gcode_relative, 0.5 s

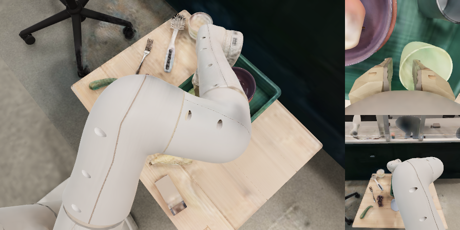R 652 36 63, -10 -3 -99, -96 -27 11, 32. Camera 332 -173 934, 20 24 -95, 75 -66 -1

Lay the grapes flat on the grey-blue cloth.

G91 G1 X1.4 Y1.5 Z23.8 A-0.1 B0.2 C-0.9 S31.7
